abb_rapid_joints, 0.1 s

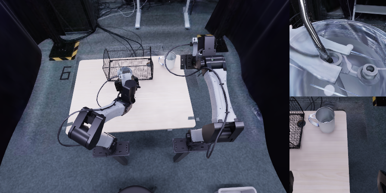R joints 0 76 89 -59 0 0, 347 -227 327, 70 0 -72, 1 -100 0, 97. L joints -31 79 31 27 -37 -14, 371 126 174, 95 14 -28, 15 -99 3, 87. Camera -196 25 949, 49 0 -87, -5 -100 -2
T_ROB_R: MoveAbsJ [0.2,76.0,89.4,-59.5,0.0,0.0], vmax, fine, tool0;
T_ROB_R: g_MoveTo 97.4;
T_ROB_L: MoveAbsJ [-31.2,78.7,31.1,26.9,-37.5,-14.4], vmax, fine, tool0;
T_ROB_L: g_MoveTo 87.1;

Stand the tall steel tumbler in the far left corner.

T_ROB_R: g_MoveTo 98.1;
T_ROB_L: MoveAbsJ [-12.0,72.8,23.6,30.6,-8.0,-1.7], vmax, fine, tool0;
T_ROB_L: g_MoveTo 80.7;
